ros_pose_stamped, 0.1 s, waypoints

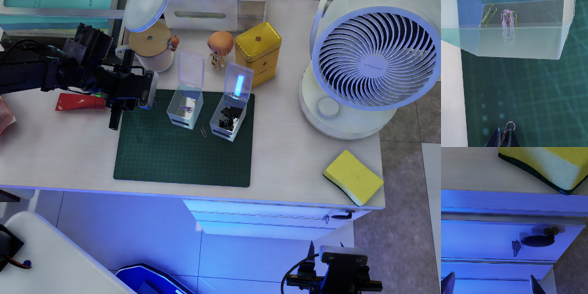R 367 -227 -13, 74 45 -50, 51 -86 -2, 53. L 416 259 16, 41 -43 -80, -90 -36 -26, 7. Camera 219 -117 735, 26 23 -94, 57 -82 -5
right_pose: {position: {x: 0.3668, y: -0.2267, z: -0.0129}, orientation: {x: -0.835, y: -0.226, z: -0.482, w: 0.140}}
right_gripper: {position: 0.0528}
left_pose: {position: {x: 0.4163, y: 0.2590, z: 0.0157}, orientation: {x: 0.766, y: -0.562, z: 0.307, w: 0.056}}
left_gripper: {position: 0.0067}

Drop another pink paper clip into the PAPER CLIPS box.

right_pose: {position: {x: 0.3665, y: -0.2272, z: -0.0122}, orientation: {x: -0.837, y: -0.229, z: -0.478, w: 0.139}}
right_gripper: {position: 0.0525}
left_pose: {position: {x: 0.4118, y: 0.2626, z: 0.0217}, orientation: {x: 0.771, y: -0.561, z: 0.297, w: 0.053}}
left_gripper: {position: 0.0000}
